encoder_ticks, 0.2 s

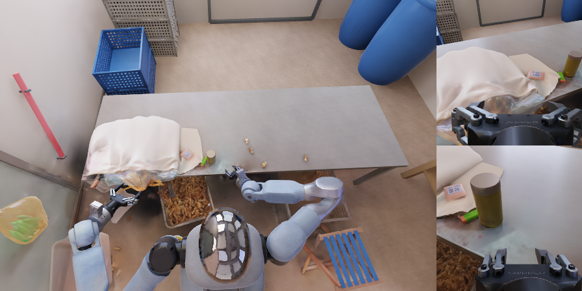R joints 15 37 -81 126 94 -7 52, 458 -68 49, 67 30 -68, 43 -90 2, 49. L joints 128 -51 -110 -123 -52 35 51, 307 445 242, 76 -32 -56, -40 -92 -1, 103. Camera 9 14 1273, 45 -2 -89, -4 -100 0
2217,2468,1132,3480,3117,1969,2636,49,3508,1471,794,652,1455,2444,2629,103

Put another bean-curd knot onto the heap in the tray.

2161,2458,1256,3368,3143,1961,2633,50,3508,1471,794,652,1455,2444,2629,103
